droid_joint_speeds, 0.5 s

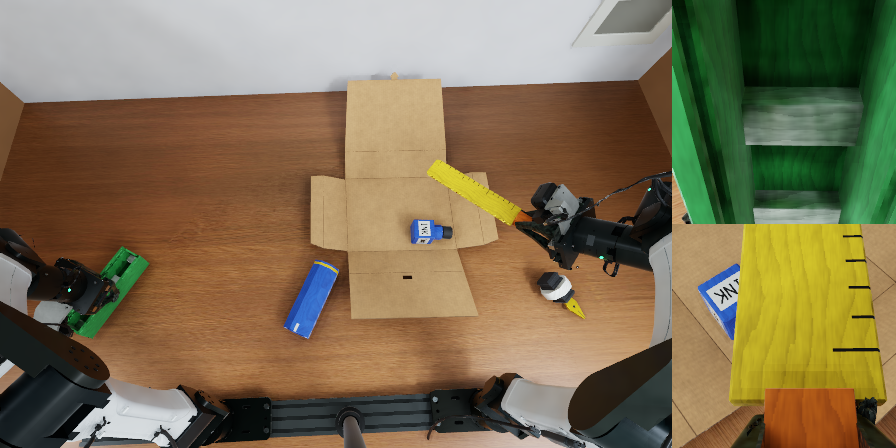R joints -38 88 67 -64 -52 -85, 299 -311 189, 52 59 -62, 76 -65 1, 20. L joints 47 105 70 -52 8 -104, 245 478 54, 14 -5 -99, 48 87 2, 47. Camera 68 20 797, 37 -1 -93, -4 -100 -1

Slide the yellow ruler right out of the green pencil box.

[0.00, 0.00, 0.00, 0.00, 0.00, 0.00, 0.84, -0.01, -0.04, 0.00, 0.03, 0.02, -0.02, 0.63]
